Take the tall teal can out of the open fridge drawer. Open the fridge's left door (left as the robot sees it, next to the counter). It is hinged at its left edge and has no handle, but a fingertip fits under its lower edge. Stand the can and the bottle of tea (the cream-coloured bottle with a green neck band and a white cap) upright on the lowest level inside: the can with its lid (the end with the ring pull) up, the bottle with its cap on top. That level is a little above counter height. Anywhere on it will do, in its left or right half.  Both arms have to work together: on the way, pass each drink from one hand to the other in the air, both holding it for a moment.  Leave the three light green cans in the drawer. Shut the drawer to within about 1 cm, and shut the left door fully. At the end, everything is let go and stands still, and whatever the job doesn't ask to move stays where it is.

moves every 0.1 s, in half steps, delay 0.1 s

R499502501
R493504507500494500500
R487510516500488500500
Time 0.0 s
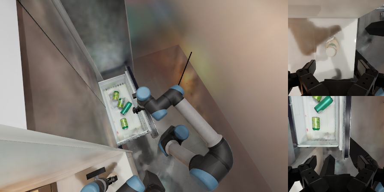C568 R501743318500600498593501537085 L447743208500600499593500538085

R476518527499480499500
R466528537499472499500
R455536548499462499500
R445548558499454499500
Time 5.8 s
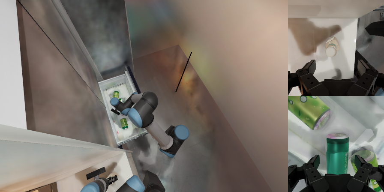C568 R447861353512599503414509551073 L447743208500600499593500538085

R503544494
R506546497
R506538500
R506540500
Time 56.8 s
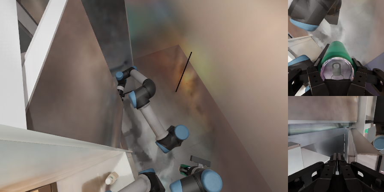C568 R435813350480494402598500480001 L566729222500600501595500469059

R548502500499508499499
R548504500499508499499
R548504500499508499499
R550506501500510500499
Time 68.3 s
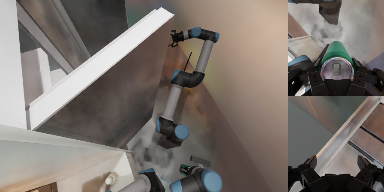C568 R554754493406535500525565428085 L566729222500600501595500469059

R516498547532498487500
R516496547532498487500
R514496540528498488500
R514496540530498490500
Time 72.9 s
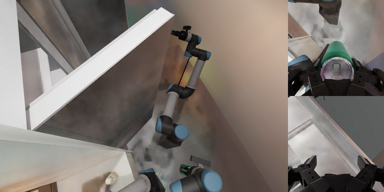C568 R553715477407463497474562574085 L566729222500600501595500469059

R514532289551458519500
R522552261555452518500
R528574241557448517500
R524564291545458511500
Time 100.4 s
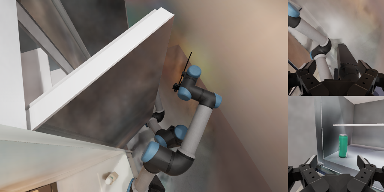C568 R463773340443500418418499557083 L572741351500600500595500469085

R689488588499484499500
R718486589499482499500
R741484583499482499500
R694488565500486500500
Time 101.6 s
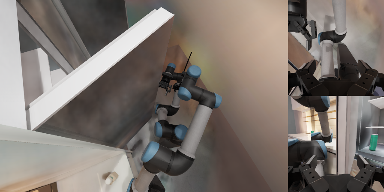C568 R543768362461500408408500539083 L572741351500600500595500469085

R706486499500486500500
R680488495500488500500
R646490492500490500500
R605492494499492499500
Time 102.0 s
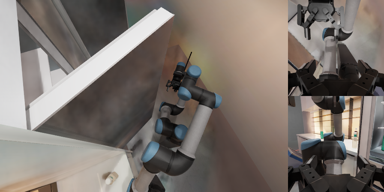C568 R565767362466500406406500534083 L572741351500600500595500469085

R566496495
R538498498
R520498500
R510500501
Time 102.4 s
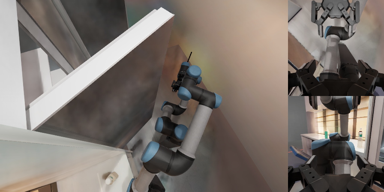C568 R575766361469500405405500531083 L572741351500600500595500469085

R506500503
R503500503
hold
hold
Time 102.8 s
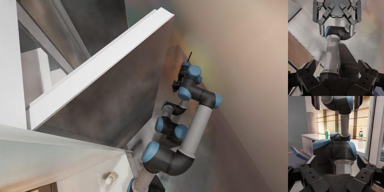C568 R575766361469500405405500531083 L572741351500600500595500469085

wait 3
L497496494
L490488482500494500500
L477472461500486500500
L463456435500476500500
L444442406500466500500
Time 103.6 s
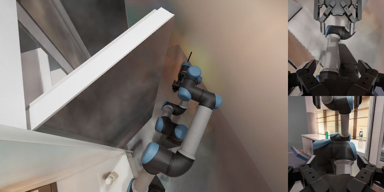C568 R576766361469500405405501531083 L571739349500600500596500471085

L427430375500456500500
L410424346500448500500
L394426317500440500500
L381434290500432500500
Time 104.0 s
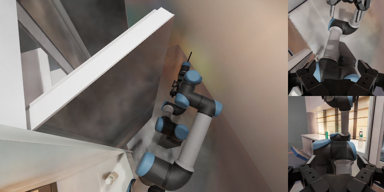C568 R575766361469500405405501531083 L563731335500600500599500487085

L370448265500428500500
L397468314500442500500
L393484298500440500500
L387504284500436500500
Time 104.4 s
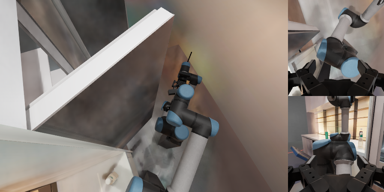C568 R575766361469500405405501531083 L550723310500600500599500515085

L375526259500428500500
L400528306500442500500
L395548296500438500500
L394570289500436500500
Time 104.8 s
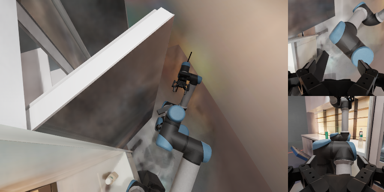C568 R575766361469500405405500531083 L536724284500600500592500540085

L388594274500430500500
L413582321500444500500
L414600322500444500500
L418614329499444501500
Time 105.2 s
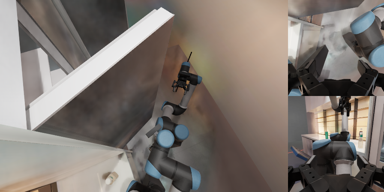C568 R575766361469500405405500531083 L524732260500600501578499562085

L418630327499442501500
L422642334499442501500
L430642349500446500500
L441632375500452500500
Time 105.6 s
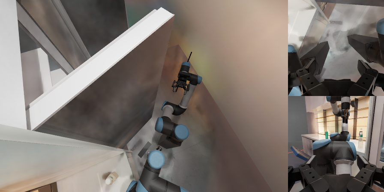C568 R575766361469500405405500531083 L513748236500600500559500581085

L454612401500460500500
L467584431500472500500
L478556456500482500500
L489534475500490500500
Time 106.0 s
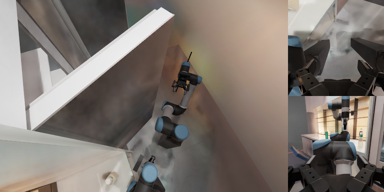C568 R575766361469500405405500531083 L508760226500600501547499588085

L493518487
L497510494
L497506497
L499506499
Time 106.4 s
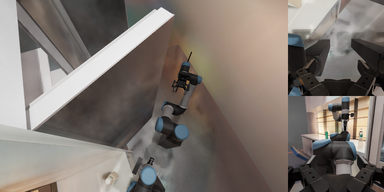C568 R575766361469500405405500531083 L507762224500600501545499589085

L500504500
hold
hold
hold
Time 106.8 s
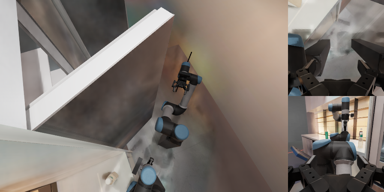C568 R575766361469500405405500531083 L507763224500600501544499590085

hold
L496498501497496500500
L486496503497482500500
L470490507500462500500
L451482510500436500500
L429476512500412500500
L405470511500388500500
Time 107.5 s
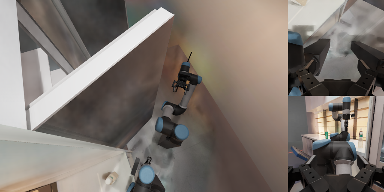C568 R575766361469500405405500531083 L504762224500600500531500595085

L383466508500368500500
L361464501500352500500
L344464490503340500500
L330466476503332500500
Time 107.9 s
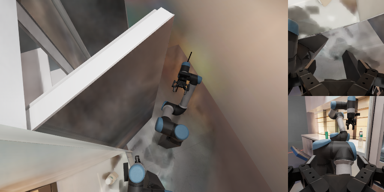C568 R575766361469500405405500531083 L491759225500600499480501598085

L323468460501328501500
L319470445501328501500
L320474429500334500500
L328478418500342500500
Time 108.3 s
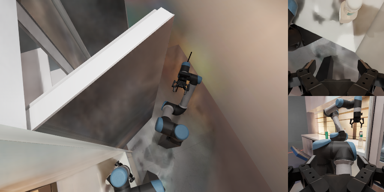C568 R575766361469500405405500531083 L470756221500600500421500561085

L344482411500358500500
L365484412501376501500
L392488422501398501500
L420490438501426501500
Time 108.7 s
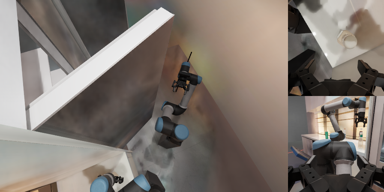C568 R575766361469500405405500531083 L451754211500600499400500504085

L447492459501452501500
L470492476501472501500
L483494489501486501500
L491494494500494500500
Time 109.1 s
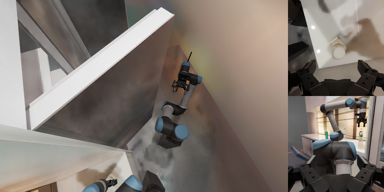C568 R575766361469500405405500531083 L444754205500600500402500480085

L496494499
L497494500
L497496500
hold
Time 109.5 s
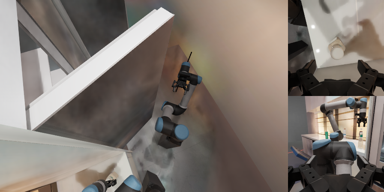C568 R575766361469500405405500531083 L443753205500600500403500478085

hold
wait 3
L500512500
L501524499
L501536499
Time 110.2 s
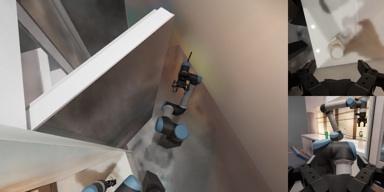C568 R575766361469500405405500531083 L443753205500600500403500478085

L501546499
L501548499
L501550499
L501552499
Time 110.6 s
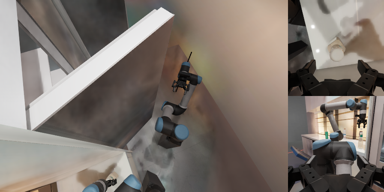C568 R575766361469500405405500531083 L443757205500600500403500478085

L501552499
L503554497
L501552496
L501554496
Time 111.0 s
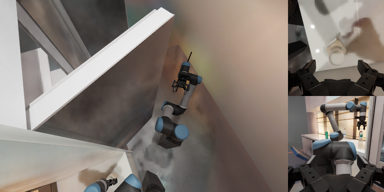C568 R575766361469500405405500531083 L443763205500600500402500478085

L501554499
L501554499
L501554499
L501554499
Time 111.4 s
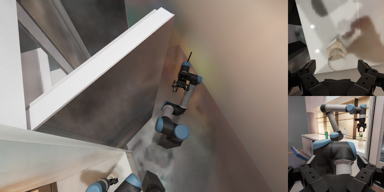C568 R575766361469500405405500531083 L443770204500600500402500478085

L501546499
L501540499
L501536499
L501528499
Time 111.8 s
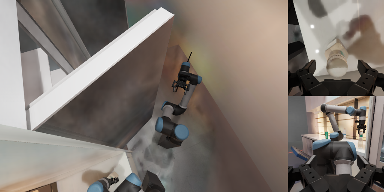C568 R575766361469500405405500531083 L443774204500600500402500478085

L501522499
L501516499500500500460
L501512499500500500460
L501508499500500500460
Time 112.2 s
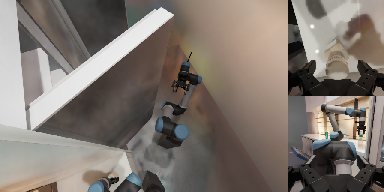C568 R575766361469500405405500531083 L443777205500600500402500478085

L501506499
L501506499500500500460
L501504499500500500460
L501502499500500500460
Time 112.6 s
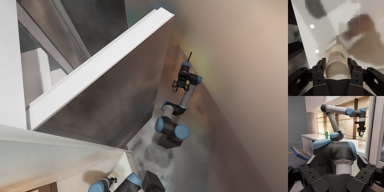C568 R575766361469500405405500531083 L443777204500600500402500478045

L500500500500500500460
L500500500500500500462
L500500500500500500462
L500500500500500500462
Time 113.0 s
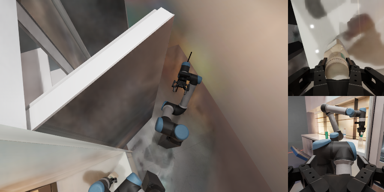C568 R575766361469500405405500531083 L443778204500600500402500478038

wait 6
L501484499
L501470499
L518442490
L535416481
L551398474
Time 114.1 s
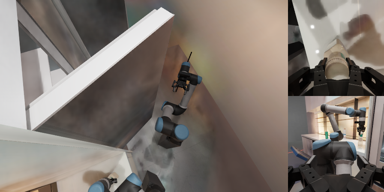C568 R575766361469500405405500531083 L444775204500600499402500478038

L562386468
L549408476
L534434483
L520458491
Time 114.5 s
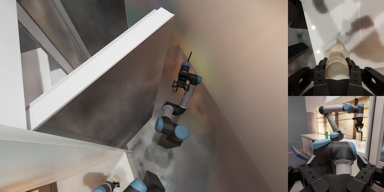C568 R575766361469500405405500531083 L451763200500600499403500478038

L508474497
L504484501
L501488501
L500490503
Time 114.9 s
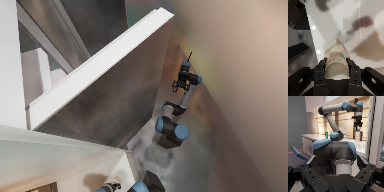C568 R575766361469500405405500531083 L452761199500600499403500478038

L500492503
L499496501
hold
hold
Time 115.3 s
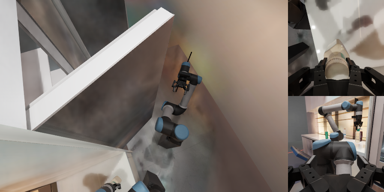C568 R575766361469500405405500531083 L452760199500600500402500478038

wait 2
L501502504
L510496518500508500490
L520490539500518500490
L537482565500532500490
L556472589500546500490
